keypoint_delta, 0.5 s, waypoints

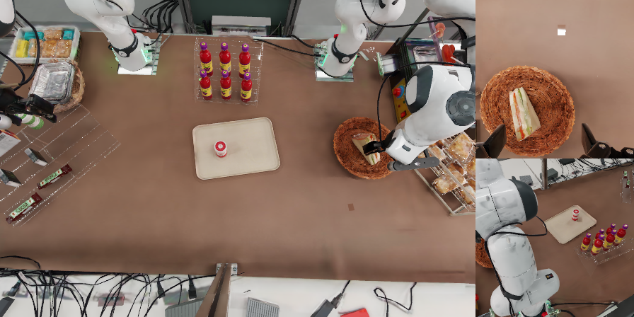R 496 766 285, 9 99 9, -99 10 -9, 88. Camera 1042, 1 95 32, 100 -1 0

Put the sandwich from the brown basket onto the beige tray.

R544599594521480537543511473
